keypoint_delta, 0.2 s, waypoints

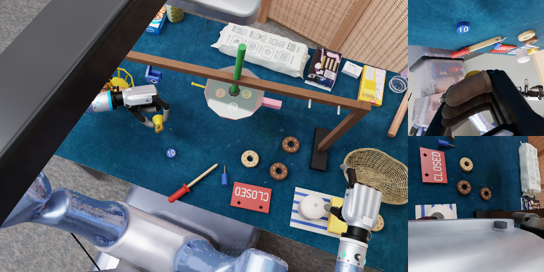R 348 858 169, -32 77 56, 31 -47 83, 99, tips -22 47 137, -29 165 135, -29 83 76, -47 87 73, -63 88 64. L -140 934 391, 47 47 -74, 88 -22 42, 25, tips 32 85 133, 37 130 131, 36 85 76, 53 87 71, 70 91 66. Camera 1083, 0 94 35, 100 0 0

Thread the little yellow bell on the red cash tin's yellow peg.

Rt500500500 L499504522530425506581411517t500500500
